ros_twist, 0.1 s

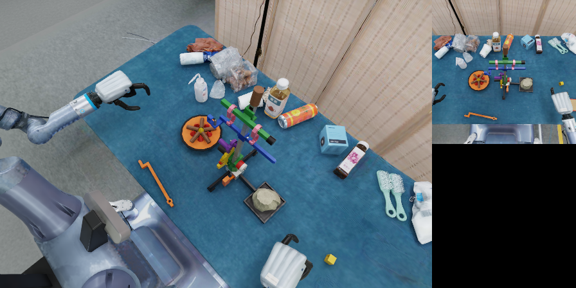R 352 -332 135, 49 -13 -86, 79 48 38, 74, tips -12 84 132, -22 145 145, -24 79 88, -41 80 80, -57 82 66. L 356 330 170, 47 -46 -76, 84 -2 54, 51, tips 2 91 129, 19 133 151, 19 78 80, 37 82 73, 54 83 64. Camera 181 -221 850, 32 34 -89, 73 -68 0

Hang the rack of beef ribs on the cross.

right_twist: {linear: {x: -0.027, y: -0.105, z: -0.046}, angular: {x: 0.37, y: 0.31, z: -0.23}}
right_gripper: {position: 0.087}
right_thumb: {thumb_x: -0.003, thumb_y: -0.013, thumb_z: 0.013}
right_index: {index_x: 0.001, index_y: 0.013, index_z: -0.001}
right_middle: {middle_x: 0.000, middle_y: 0.000, middle_z: 0.000}
right_ring: {ring_x: 0.000, ring_y: 0.000, ring_z: 0.000}
right_little: {little_x: 0.000, little_y: 0.000, little_z: 0.000}
left_twist: {linear: {x: 0.000, y: 0.000, z: 0.000}, angular: {x: 0.00, y: 0.00, z: 0.00}}
left_gripper: {position: 0.050}
left_thumb: {thumb_x: 0.000, thumb_y: 0.000, thumb_z: 0.000}
left_index: {index_x: 0.000, index_y: 0.000, index_z: 0.000}
left_middle: {middle_x: 0.000, middle_y: 0.000, middle_z: 0.000}
left_ring: {ring_x: 0.000, ring_y: 0.000, ring_z: 0.000}
left_little: {little_x: 0.000, little_y: 0.000, little_z: 0.000}
